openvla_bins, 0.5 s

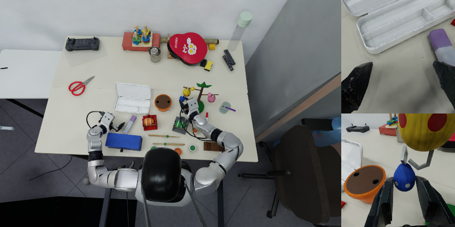R 66 -72 988, -47 -71 53, 88 -41 24, 29. L -296 31 1024, 44 -43 79, 81 57 -14, 83. Camera 1004, 0 -35 -94

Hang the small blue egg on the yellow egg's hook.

135 130 132 130 128 130 0 128 128 128 128 128 128 255
